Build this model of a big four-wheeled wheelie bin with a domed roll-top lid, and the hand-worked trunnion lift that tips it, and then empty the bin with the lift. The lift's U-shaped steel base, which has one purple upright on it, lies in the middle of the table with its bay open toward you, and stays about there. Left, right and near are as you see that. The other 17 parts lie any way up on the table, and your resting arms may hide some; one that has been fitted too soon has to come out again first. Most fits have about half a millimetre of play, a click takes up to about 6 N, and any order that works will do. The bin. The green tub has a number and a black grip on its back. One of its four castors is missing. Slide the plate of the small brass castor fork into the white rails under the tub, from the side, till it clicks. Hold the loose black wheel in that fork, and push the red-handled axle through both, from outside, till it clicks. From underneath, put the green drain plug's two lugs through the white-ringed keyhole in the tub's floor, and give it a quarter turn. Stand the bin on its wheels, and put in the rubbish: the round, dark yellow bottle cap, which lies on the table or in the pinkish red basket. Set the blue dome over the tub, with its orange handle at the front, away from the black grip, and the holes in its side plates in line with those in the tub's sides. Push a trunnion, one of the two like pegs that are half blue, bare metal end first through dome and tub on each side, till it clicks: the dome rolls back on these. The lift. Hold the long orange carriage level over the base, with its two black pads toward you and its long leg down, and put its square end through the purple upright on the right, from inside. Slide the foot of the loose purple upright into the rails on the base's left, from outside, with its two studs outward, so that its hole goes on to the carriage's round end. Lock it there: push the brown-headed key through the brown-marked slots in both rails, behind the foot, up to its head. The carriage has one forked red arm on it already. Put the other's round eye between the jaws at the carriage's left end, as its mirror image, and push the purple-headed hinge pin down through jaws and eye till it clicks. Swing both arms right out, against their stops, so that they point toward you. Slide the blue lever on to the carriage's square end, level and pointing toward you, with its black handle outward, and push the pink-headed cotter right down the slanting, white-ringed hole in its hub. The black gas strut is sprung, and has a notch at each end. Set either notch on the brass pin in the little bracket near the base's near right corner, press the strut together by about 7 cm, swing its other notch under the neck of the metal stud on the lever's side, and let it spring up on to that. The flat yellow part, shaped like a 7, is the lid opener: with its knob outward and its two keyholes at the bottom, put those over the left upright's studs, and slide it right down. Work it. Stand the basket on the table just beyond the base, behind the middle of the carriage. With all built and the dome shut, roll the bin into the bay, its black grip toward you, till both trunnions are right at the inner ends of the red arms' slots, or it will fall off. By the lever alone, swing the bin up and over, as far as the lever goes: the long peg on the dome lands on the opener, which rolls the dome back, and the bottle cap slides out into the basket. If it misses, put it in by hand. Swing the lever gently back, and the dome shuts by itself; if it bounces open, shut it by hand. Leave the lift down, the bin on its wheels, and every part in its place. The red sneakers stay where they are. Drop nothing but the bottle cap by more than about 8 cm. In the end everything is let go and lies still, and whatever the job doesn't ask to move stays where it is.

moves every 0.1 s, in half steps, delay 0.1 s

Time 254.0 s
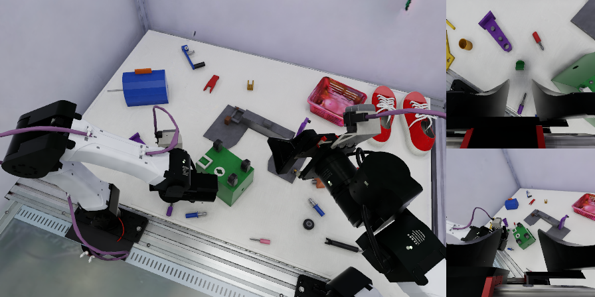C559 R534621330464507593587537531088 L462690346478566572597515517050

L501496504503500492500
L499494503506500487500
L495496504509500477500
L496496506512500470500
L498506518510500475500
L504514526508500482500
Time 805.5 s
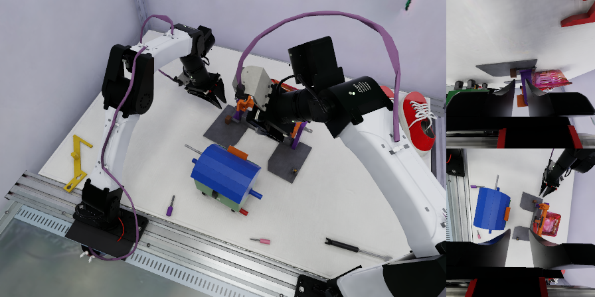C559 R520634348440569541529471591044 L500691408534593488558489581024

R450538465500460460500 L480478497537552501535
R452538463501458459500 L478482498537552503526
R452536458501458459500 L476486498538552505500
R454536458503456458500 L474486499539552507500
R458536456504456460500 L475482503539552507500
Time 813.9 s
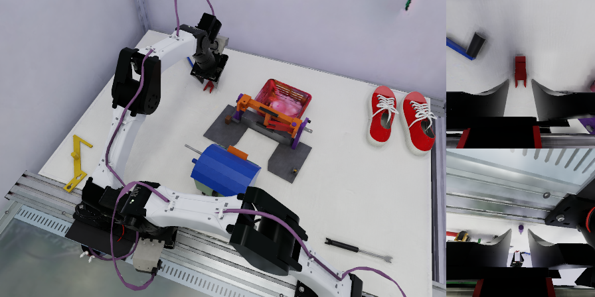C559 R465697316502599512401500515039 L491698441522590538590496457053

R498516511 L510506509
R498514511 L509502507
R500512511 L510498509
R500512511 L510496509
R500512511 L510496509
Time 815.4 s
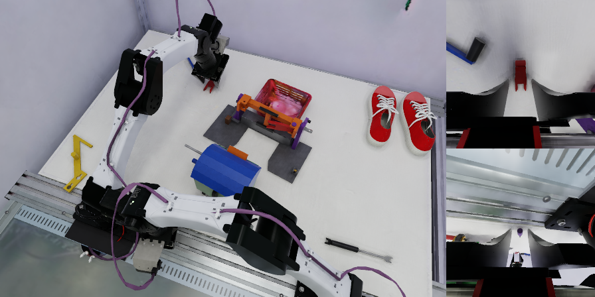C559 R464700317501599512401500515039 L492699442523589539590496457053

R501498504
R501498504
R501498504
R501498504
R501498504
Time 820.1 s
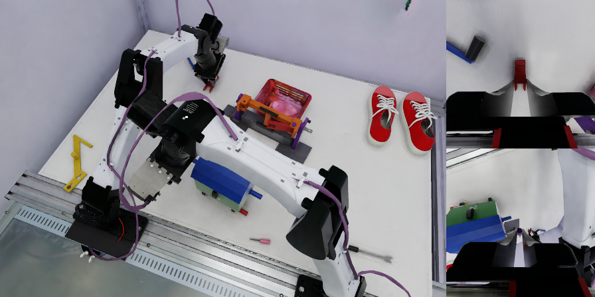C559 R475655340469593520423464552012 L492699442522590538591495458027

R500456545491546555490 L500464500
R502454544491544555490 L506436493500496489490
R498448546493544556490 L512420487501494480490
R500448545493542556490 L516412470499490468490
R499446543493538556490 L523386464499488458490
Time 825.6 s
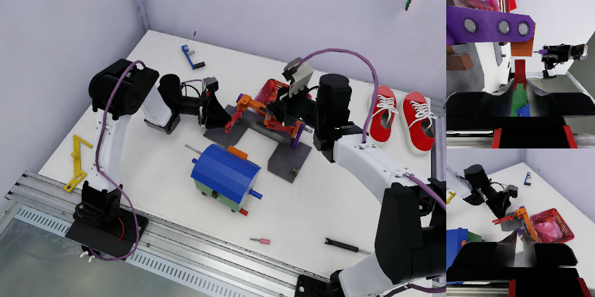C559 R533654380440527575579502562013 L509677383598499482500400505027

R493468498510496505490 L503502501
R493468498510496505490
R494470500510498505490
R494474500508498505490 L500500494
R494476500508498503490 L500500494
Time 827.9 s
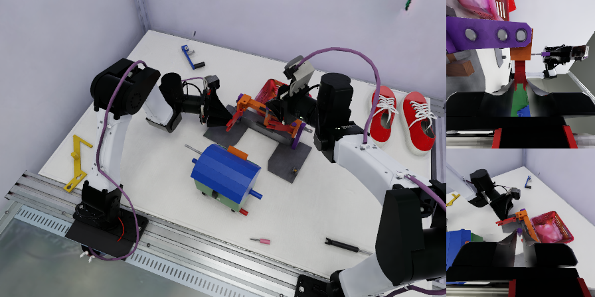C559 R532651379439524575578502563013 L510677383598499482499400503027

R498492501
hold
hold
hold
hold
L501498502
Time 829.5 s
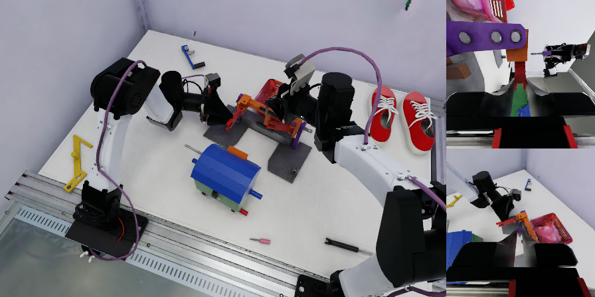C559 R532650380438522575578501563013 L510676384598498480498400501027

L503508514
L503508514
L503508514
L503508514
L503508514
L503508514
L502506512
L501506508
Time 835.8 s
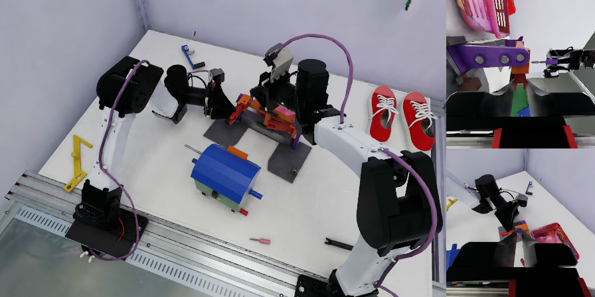C559 R522652391438523574577501564012 L513677390598498478499400502027

R483486528506504500490
R484488525506504500490
R484488525507504502490
R486486525507504502490
R487486522507504502490
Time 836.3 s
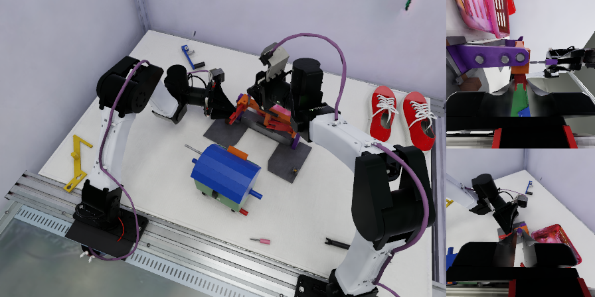C559 R520655394438524575577501564013 L513677390598498478499400502027

R487482522509504501490
R488478519509504501490
R488476519509504501490
R489476517509502501490
R489476517509502501490
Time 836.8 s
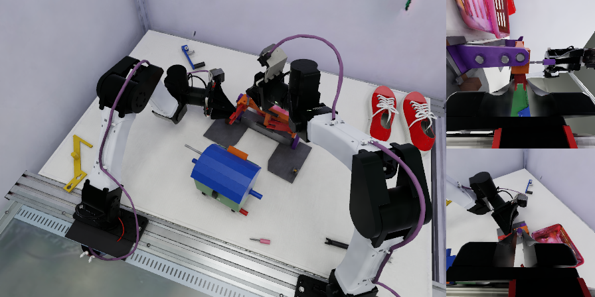C559 R520656394438525575577501563013 L513677390598498478499400502027

R489476517509502501490
R489476517509502501490
R489476517509502501490
R489476517509502501490
R489476517509502501490
R492478514507502502490
R495486508
R500494504
hold
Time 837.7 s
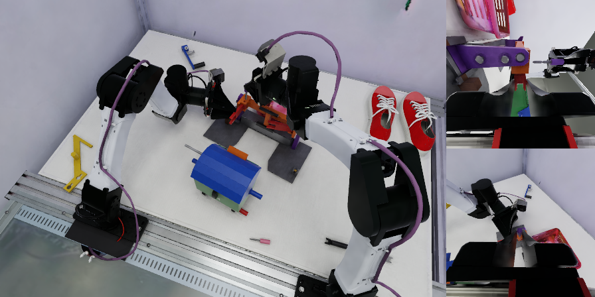C559 R519653396438522576577499563013 L513677390598498478499400502027

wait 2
R501502502
R499504503
R496506501
R494506502
R496506500
R496504500
hold
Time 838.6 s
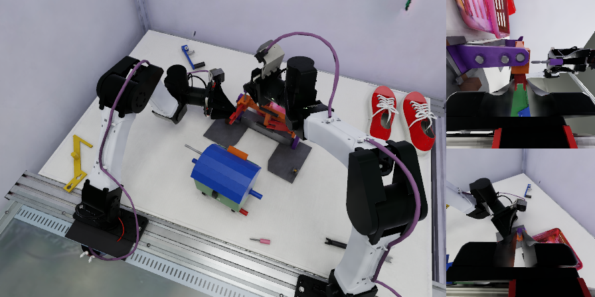C559 R518654397439522576578499563012 L513677390598498478499400502027

hold
R499504498
R499504498
R499504498
R499504498
R500504500
R500504500
R502504499
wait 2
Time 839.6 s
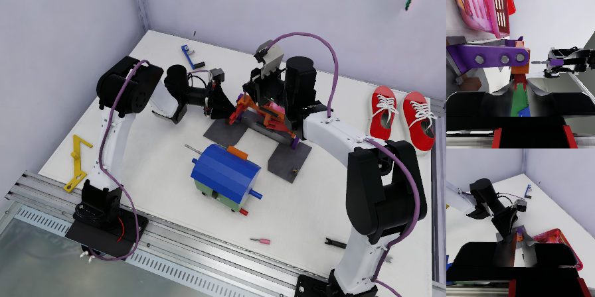C559 R518654397439521576578499563013 L513677390598498478499400502027

hold
hold
R501500497
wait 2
R501504497
R501506497
R501510497
R501512497
R503518497
R502526495496500500490
R502530495
R502532495
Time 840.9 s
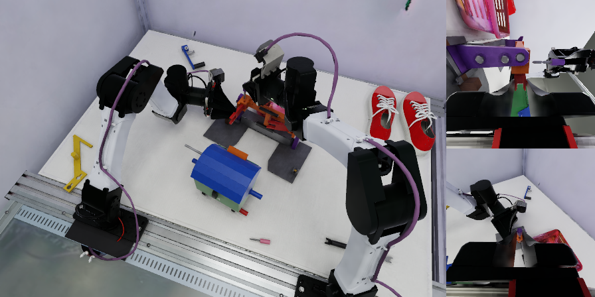C559 R518653397439520576578499563013 L513677390598498478499400502027

R502530495
R502528495
R502526495
R502526495
R502528495
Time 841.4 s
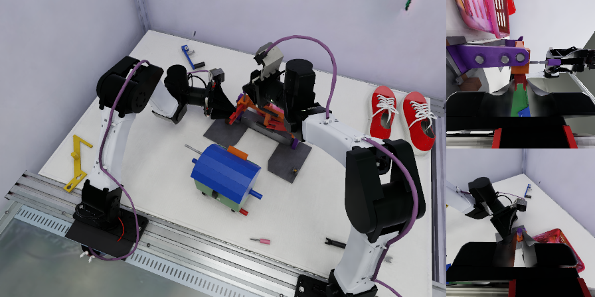C559 R518655397439521576578499563013 L513677390598498478499400502027

R502528495
R503528497
R503532497
R502530495
R502530495
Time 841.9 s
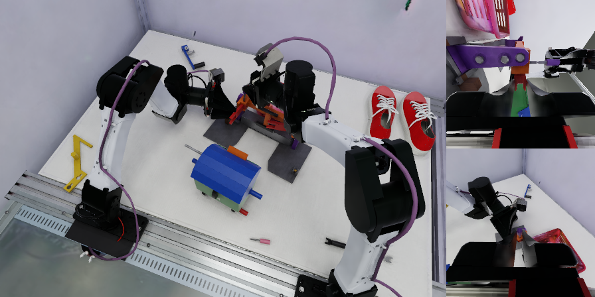C559 R518656397439520577578499563013 L513677390598498478499400502027

R502532495495500498490
R502532495494500496490
R502530495494500496490
R502530495494500496490
R502532495494500496490
R502532495494500496490
R502532495494500496490
R502532495494500496490
R504530494494500496490
R503528497495500498490
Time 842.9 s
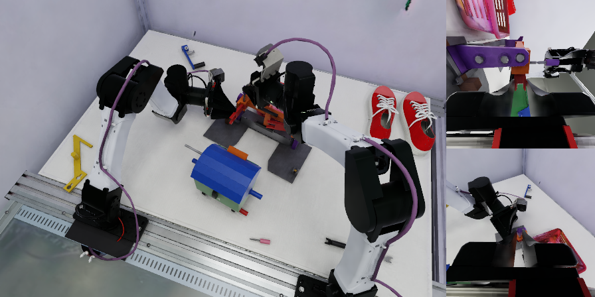C559 R518657397439520576578499563013 L513677390598498478499400502027

R503522497
R503522497
R503522497
R503514497495500498490
R501506497495500498490 L498500501
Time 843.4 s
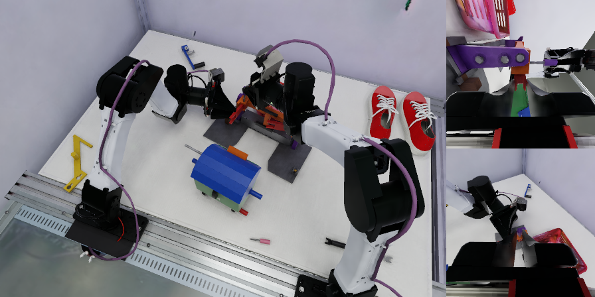C559 R518657397439520577578499563013 L513677390598498478499400502027

R501500497495500498490
R502496499495500498490
R502496499495500498490
R502496499495500498490
R502496499
hold
R501496497
R500492500
R500492500
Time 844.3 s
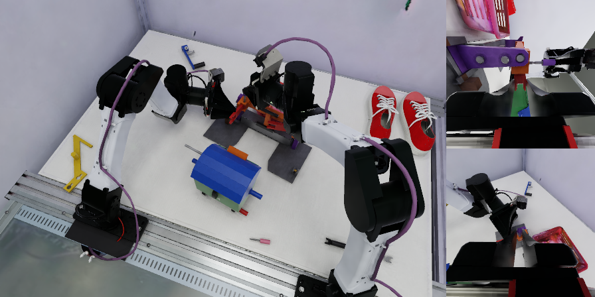C559 R518657397439523576578500562013 L513677390598498478499400502027

R500492500
R500496500
R502502499499500498490
R501506497
R501512497
R501516497497500497490
R502522495
R502526495495500498490
R502530495494500496490
R503532492492500497490
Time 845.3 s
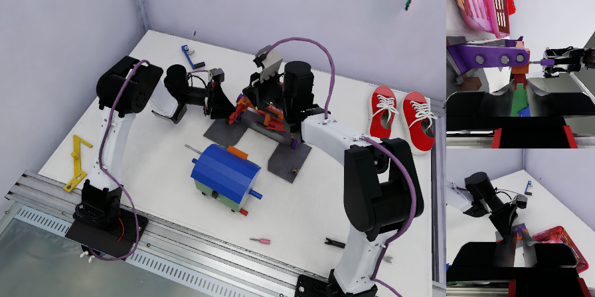C559 R518659397439524576578501562013 L513677390598498478499400502027

R503534492492500497490
R503530492494500496490
R503530492495500498490
R503528490495500498490
R503526490
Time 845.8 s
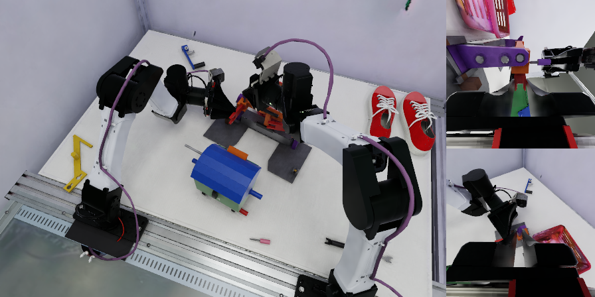C559 R518660397439525576578501562013 L513677390598498478499400502027

R505524492
R503524490
R503524490
R503524490
R503524490
R503524490
R503522490
R503522492495500498490
R503520492495500498490
R503520492492500497490
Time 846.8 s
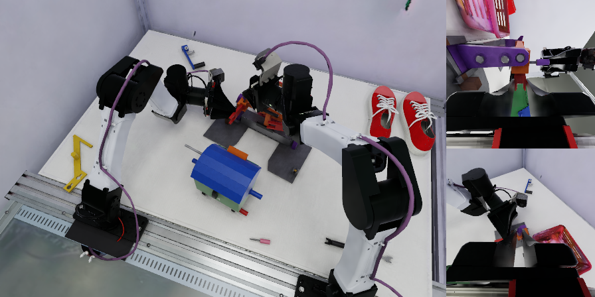C559 R518661397439524576578501562013 L513677390598498478499400502027

R503520492492500497490
R503518492492500497490
R503518492492500497490
R503518492492500497490
R503518492492500497490
R503518492492500497490
R503518492493500498490
R504518494493500498490
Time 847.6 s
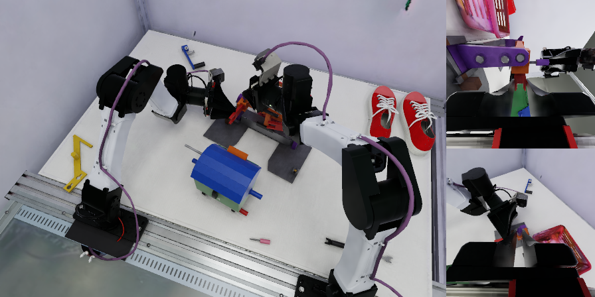C559 R518661397439524576578500562013 L513677390598498478499400502027

R503518492493500498490
R504518494493500498490
R504518494493500498490
R504518494493500498490
R504518494493500498490
R502528495492500497490
R500540496492500497490
R503560490487502494490
R505580485480502493490
R508592482476502492490
R510602477471502492490
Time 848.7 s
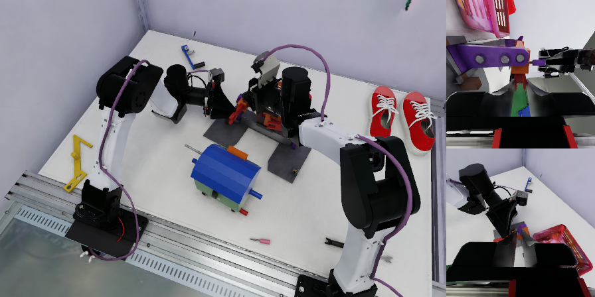C559 R518663397440524576578499562013 L513677390598498478499400502027

R512614470467502491490
R514632465460502490490
R514630465460502490490
R514628465460502490490
R514628465458502490490
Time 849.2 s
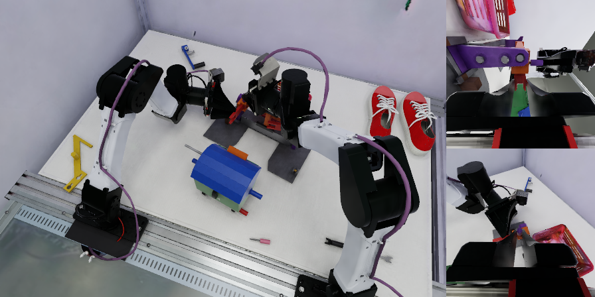C559 R518664397440524576578498562013 L513677390598498478499400502027

R514624465458502490490
R512598474467502493490
R506572483477502496490
R503546490486500497490
R502520499494500500490
R501508502498500501490
R498496505503500503490
R500498504
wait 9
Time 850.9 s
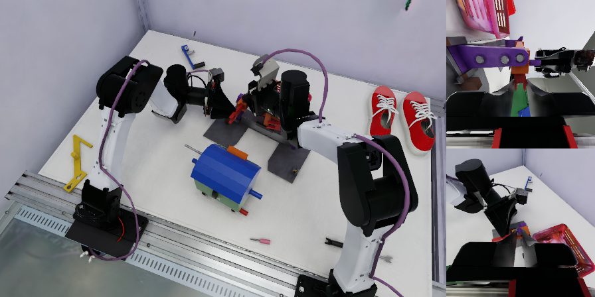C559 R518665397440524576578498562013 L512677390598498479499400502027

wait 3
R498494501 L500502500
R498488501
R500486500
R501484502
R501484502
R500484500
R500484500500500500516 L500502500498500501516
R500484500500500500516 L500502500498500501516
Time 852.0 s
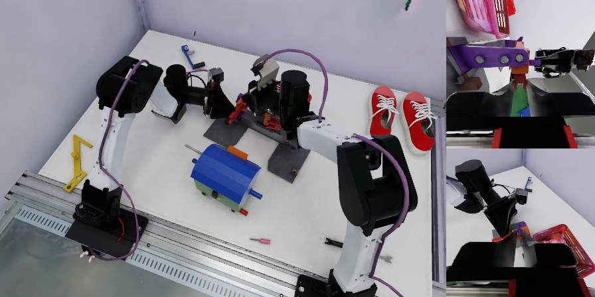C559 R518665397440523576578499562013 L512677391598498479499400502027

R500484500500500500515 L500502500498500501515
R500472504
R498462507510500503500
R498462507510500503500
R498462507510500503500
R498462507510500503500
R498462507510500503500
R498462507510500503500
R498464507509500501500
R498464505509500501500
R498466505509500501500
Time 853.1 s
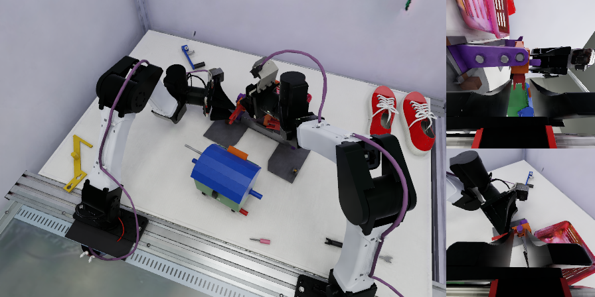C559 R518667396440527575578500562027 L512677390598498478499400502042

R500468504507500502500
R500468504507500502500
R500468504507500502500
R500468504509500501500
R500468504509500501500
R500470504509500501500
R500470504507500502500
R500470504507500502500
R500470504507500502500
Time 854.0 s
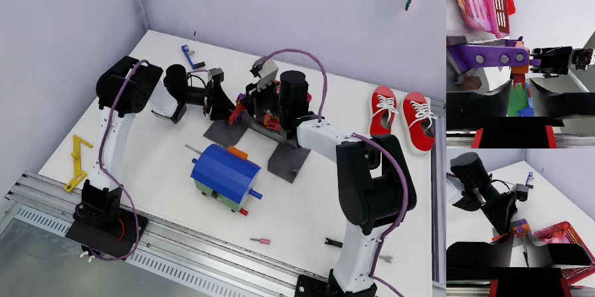C559 R518667397440527575578500562027 L512677390598498478499400502042

R499472503507500502500
R499474503507500502500
R499476503507500502500
R499476503507500502500
R499476503507500502500
R501474502507500502500
R501476502507500502500
R501476502507500502500
R499480503507500502500
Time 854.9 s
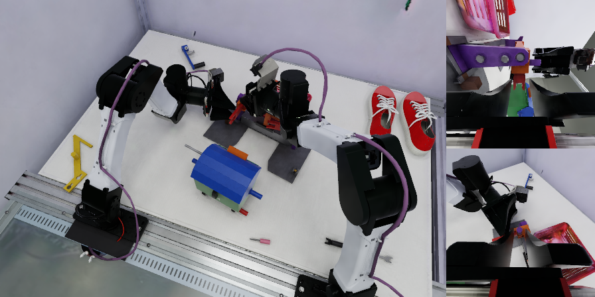C559 R518666397440526576578500562027 L512677390598498478499400503042

R499482503
R499482503
R507472491 L482500505
R516462481 L462502508
R528442466502500495500 L442500526503496501500
R538436453496500489500 L429500540503492501500
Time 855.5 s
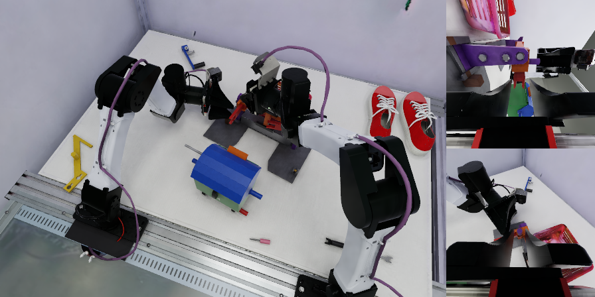C559 R518659396440522577579498562027 L509677393598499480499400503042

R532468460491500488500 L449500528
R525488465484498480500 L477494541506490500500
R519504471479496474500 L502490555509484501500
R520506473475496467500 L516486575511478500500
R518504474480496471500 L514490565509478501500
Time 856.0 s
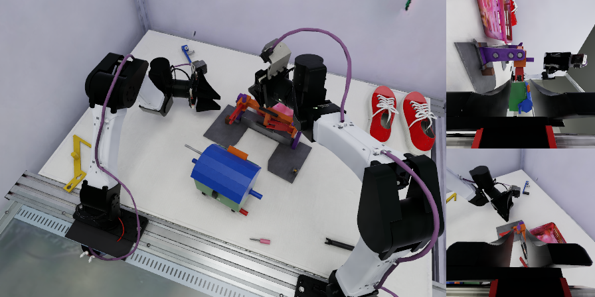C559 R523649391442528576579496562027 L502676402599499487499400502042

R517516477480496471500 L511496573508474503500
R519536482480496469500 L506502583506468504500
R519550488478496465500 L504500601507464506500
R516552492480496471500 L503502582507470506500
R514566492477494468509 L499508582505470509500
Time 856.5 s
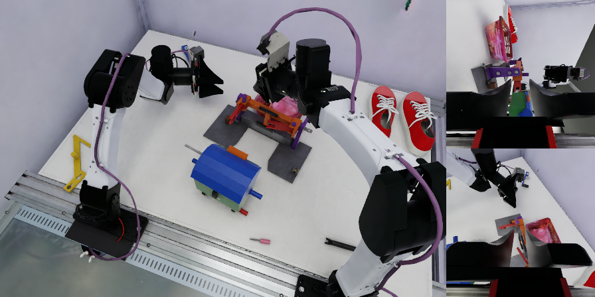C559 R526644389445541573576488563027 L503672417600501503501400496042

R512580491474492465509 L497510582506468511500
R512582491471490464507 L496508596508464510500
R512580487471488462500 L489506605509460514500
R510576481471486462500 L483508607510460515500
R509574477471486462500 L481510601508462516500
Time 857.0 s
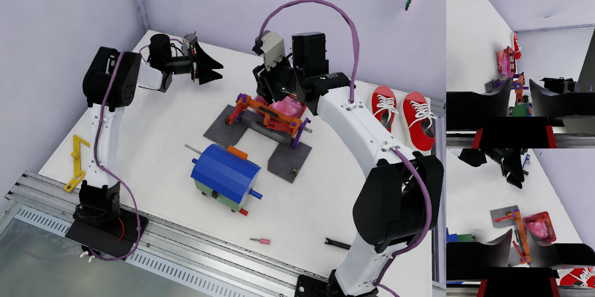C559 R529649389451555567572483567036 L502672433597505522507401493042

R508576471471484462500 L474510602509462518500
R511576468470482460500 L472512601508460521500
R511574468471482462500 L471514592506464521500
R512570465469480463500 L464512591507462525500
R513568461466478462500 L458512591508462527500
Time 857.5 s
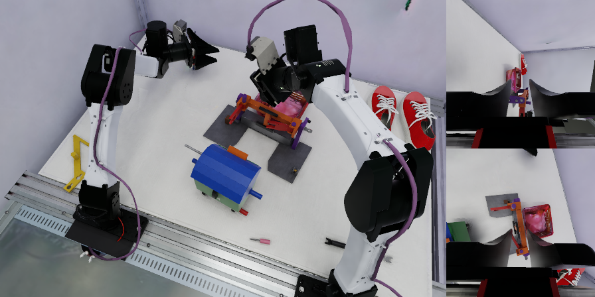C559 R531653387458570559565477573036 L497670450590513542518402491042

R511564462468480465500 L458514580507466525500
R515564454466476462500 L456518581507464529500
R518566446463474458500 L454524582506462534500
R521562443461470459500 L468534572505460541500
R520560441461470459500 L481542563506458543500
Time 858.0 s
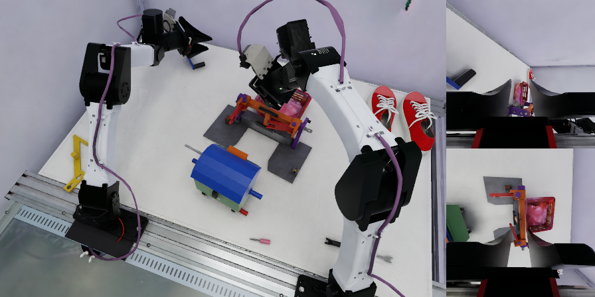C559 R534655383467582546553475581036 L489671465576524560535407493042

R522558440461472464500 L491550548505458547500
R520556441461472466500 L496554540506460549500
R516554447465476470500 L501550532507464551500
R514554452469478473500 L498542529507464551500
R507558461473482478500 L486536525507464553500
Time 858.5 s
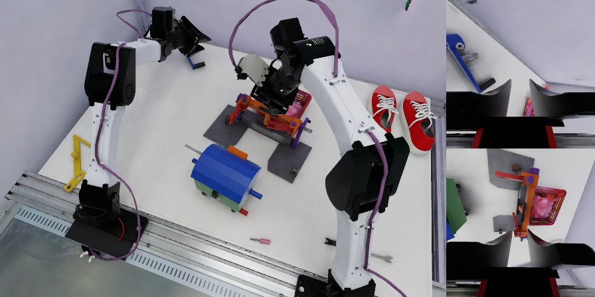C559 R537658377475591533540479589036 L488679471552541575558419503042

R502562471477484483500 L476534522507464553500
R497560480481488488500 L472528515506466555500
R495556482481490490500 L470524511507466557500
R495554482482492492500 L468518506507468557500
R495554482482492492500 L468514501507468557500
